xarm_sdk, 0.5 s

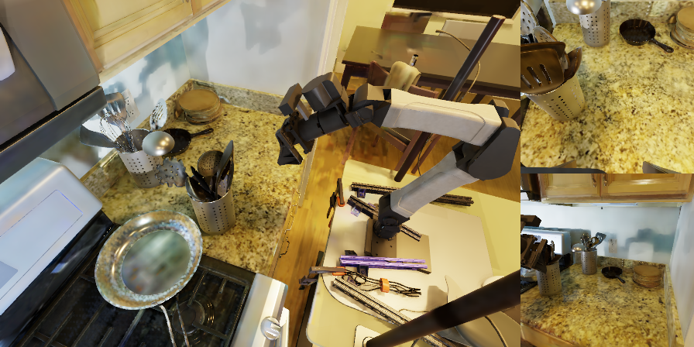R 338 -2 231, 76 -2 -64, -2 -100 0, 74. Camera 242 491 704, 22 -63 -75, -94 -33 0
arm.set_servo_cartesian([337.7, -2.1, 230.6, -179.9, -49.9, -1.4])
arm.set_gripper_position(849)

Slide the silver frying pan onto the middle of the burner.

arm.set_servo_cartesian([347.7, 48.3, 225.0, -174.4, -50.4, -7.1])
